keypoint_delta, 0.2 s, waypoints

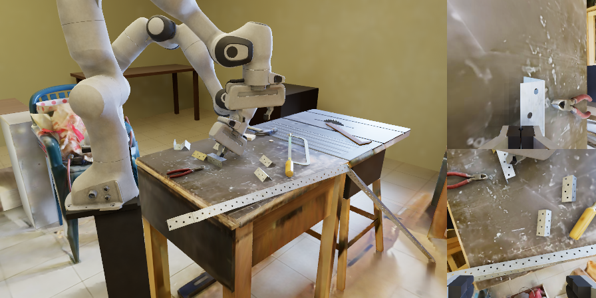R 101 270 988, -1 100 0, 93 1 37, 76. L -11 484 1194, -47 78 -41, -59 -62 -52, 1. Camera 521, 0 36 93, 100 0 0

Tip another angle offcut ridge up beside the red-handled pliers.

R500500500495500499504500502 L503493503495495496516514513
